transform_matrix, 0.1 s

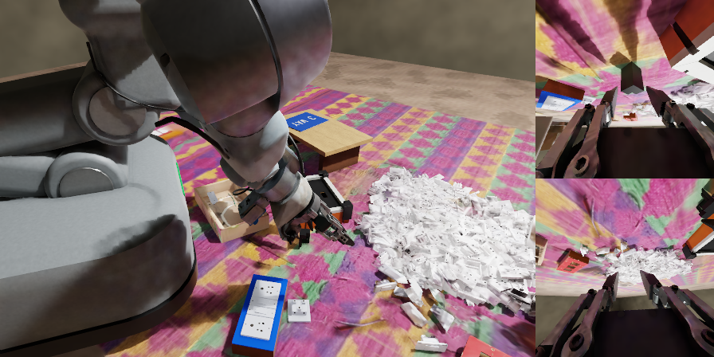R 343 -295 171, 70 -5 -71, 7 100 0, 40. L 331 -117 50, 20 -56 -80, 94 33 1, 50. Camera -5 -793 663, 28 81 -51, 95 -32 0
right matrix: -0.709 0.074 0.701 0.343 0.054 0.997 -0.050 -0.295 -0.703 0.002 -0.711 0.171; gripper: 0.040
left matrix: -0.260 0.944 0.202 0.331 0.760 0.329 -0.560 -0.117 -0.595 0.008 -0.804 0.050; gripper: 0.050

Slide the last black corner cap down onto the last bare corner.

right matrix: -0.708 0.075 0.702 0.343 0.054 0.997 -0.052 -0.295 -0.704 0.001 -0.710 0.171
left matrix: -0.261 0.944 0.202 0.331 0.759 0.329 -0.561 -0.117 -0.596 0.007 -0.803 0.050; gripper: 0.055
